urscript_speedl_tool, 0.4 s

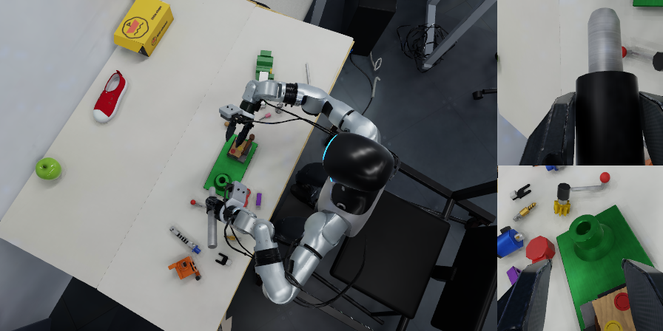R -49 1014 329, -41 44 -80, -67 44 59, 41. L -104 987 127, -56 74 37, 69 67 -28, 34. Camera 1159, 0 97 24, 100 0 0

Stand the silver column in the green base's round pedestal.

speedl(in_tool([0.000, 0.000, 0.000, 0.00, 0.00, 0.00]), a=5) # right
rq_move(122) # right
speedl(in_tool([0.044, -0.005, -0.020, -0.01, -0.04, 0.71]), a=5) # left
rq_move(255) # left
